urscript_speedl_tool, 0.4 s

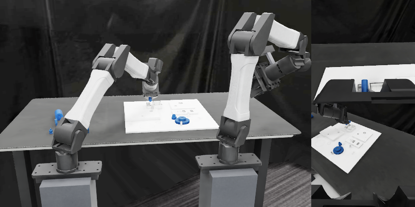R 387 339 1126, -53 58 62, 76 -1 65, 48. L -29 446 1416, -7 48 87, 100 0 8, 12. Camera 496, 0 32 95, 100 0 0

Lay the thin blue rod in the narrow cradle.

speedl(in_tool([0.000, 0.000, 0.000, 0.00, 0.00, 0.00]), a=5) # right
rq_move(89) # right
speedl(in_tool([0.003, 0.001, -0.002, 0.01, 0.00, 0.01]), a=5) # left
rq_move(255) # left
